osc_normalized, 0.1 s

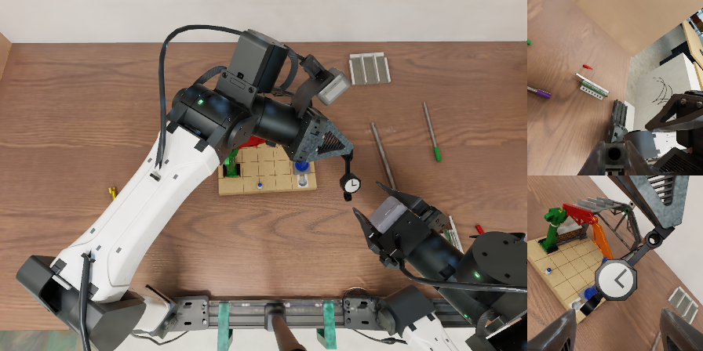R 184 -138 313, 77 50 -39, 64 -62 46, 50. L 265 -93 344, -15 -91 -39, -72 -17 67, 12. Camera 62 32 784, 33 -1 -94, 0 -100 0

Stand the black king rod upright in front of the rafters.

[0.002, -0.002, -0.001, 0.000, -0.004, -0.004, -0.10, 0.000, 0.000, 0.000, 0.000, 0.000, 0.000, 1.00]
